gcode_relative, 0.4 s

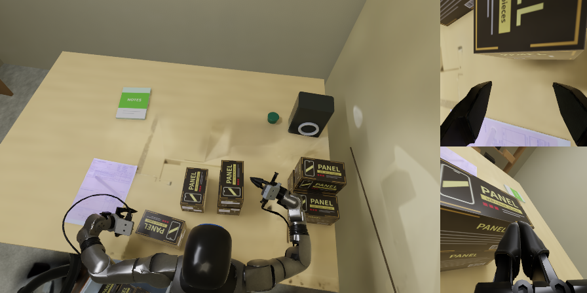R 343 -125 192, 45 89 -8, 72 -31 62, 0. L 183 324 67, 35 -49 -80, -87 15 -47, 67. Camera -100 -15 1121, 53 2 -85, 8 -100 2

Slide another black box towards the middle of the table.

T2 G91 G1 X-4.7 Y-21.3 Z-19.6 A0.3 B-1.1 C0.4 S65.7
